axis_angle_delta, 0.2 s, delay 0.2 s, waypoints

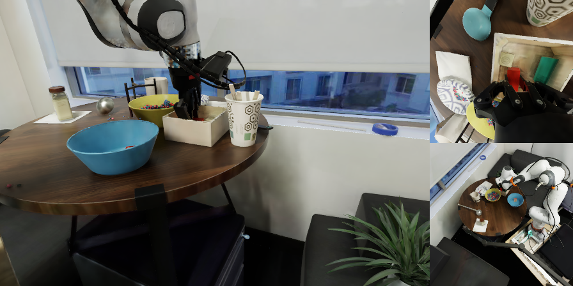R 567 1 22, 18 11 -98, -87 -45 -21, 34. Camera 152 -488 253, 65 63 -42, 69 -73 -3

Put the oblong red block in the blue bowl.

position: -0.3 -0.3 1.0; rotation: -0.97 -0.24 0.05 0.6; gripper: 0.0
